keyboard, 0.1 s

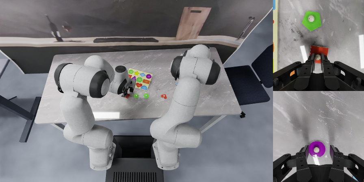R 459 1089 763, 6 100 -2, -29 0 -96, 46. L -113 1091 591, 2 100 -1, -19 -1 -98, 12. Camera 1121, -2 87 49, 100 2 0

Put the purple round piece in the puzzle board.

R> f4 L> x12
